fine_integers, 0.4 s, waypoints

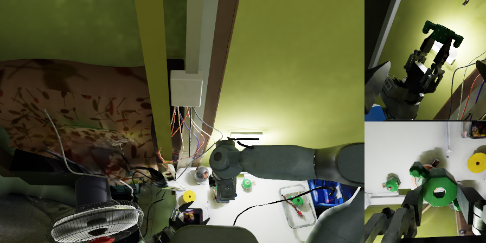R 350 -84 215, 5 -5 -100, -3 100 -5, 39. L 265 -11 230, 63 -77 0, 68 56 -47, 98. Camera 15 54 1300, 49 1 -87, 2 -100 0
35013,-8445,21470,-537,30926,-759,3881,26524,-1069,23045,3336,16455,-10579,9764

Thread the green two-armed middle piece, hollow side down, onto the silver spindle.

38181,-10166,19382,-2014,30641,-230,0,26410,-1128,23081,-1817,17867,-15090,9818
